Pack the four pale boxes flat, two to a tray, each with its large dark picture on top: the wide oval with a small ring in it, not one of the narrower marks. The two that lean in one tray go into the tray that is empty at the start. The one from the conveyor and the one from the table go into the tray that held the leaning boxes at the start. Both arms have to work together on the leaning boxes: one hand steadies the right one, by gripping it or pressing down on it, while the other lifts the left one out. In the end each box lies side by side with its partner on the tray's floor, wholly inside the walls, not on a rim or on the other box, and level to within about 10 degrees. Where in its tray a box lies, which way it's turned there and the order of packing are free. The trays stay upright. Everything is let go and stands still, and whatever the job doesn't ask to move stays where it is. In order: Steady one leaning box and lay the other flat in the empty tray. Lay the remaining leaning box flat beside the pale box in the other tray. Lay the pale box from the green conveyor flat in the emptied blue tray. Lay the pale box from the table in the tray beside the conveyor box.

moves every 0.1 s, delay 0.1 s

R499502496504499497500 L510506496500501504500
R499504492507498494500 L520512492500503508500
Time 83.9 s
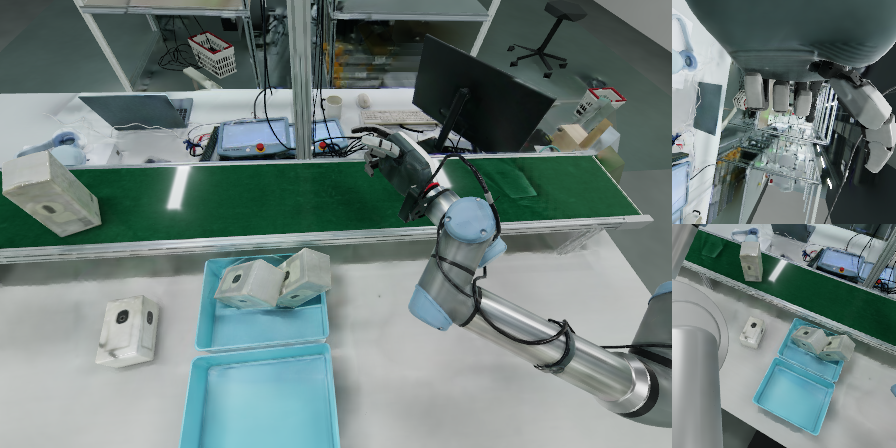C556 R524606377410458514487554583096 L307544377562453563473562574098

R497507485513496489500 L537522485500505514500
R496509479517494485500 L550530480500508518500
R495512472522493480500 L564538474500510524500
R494514468526491477500 L574544470500512527500
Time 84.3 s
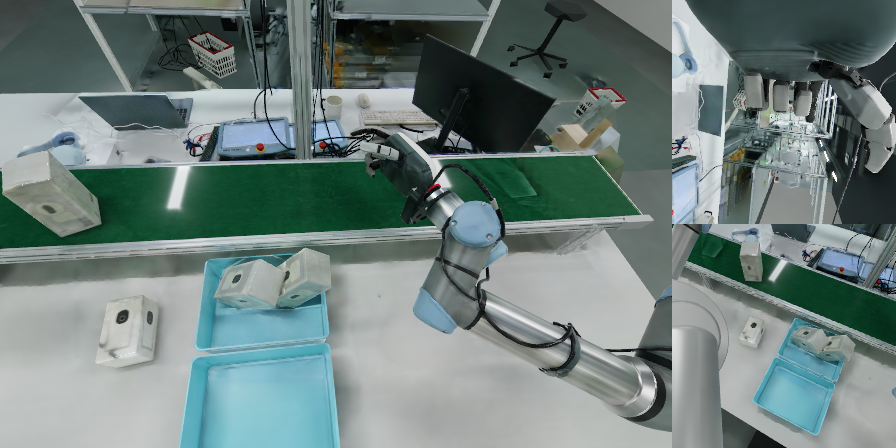C556 R523608374406466506489546588096 L316550373570461560469558575098

R494516465529491475500 L581549467500513530500
R494517463531490475500 L586552465500514532500
R494518462532490475500 L588553464500514533500
R494518462532490475500 L589554463501515533500
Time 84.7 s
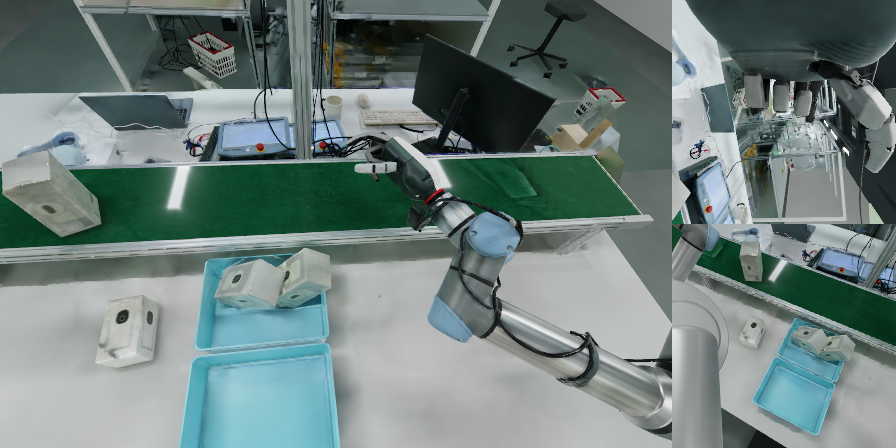C556 R522611367402484494490529595096 L332560366582478552464551578098

R494519462533491475500 L588555462501515533500
R494519462533491475500 L588555461501516533500
R494519462534491476500 L587556461502516533500
R494520462534491476500 L587556461502517533500
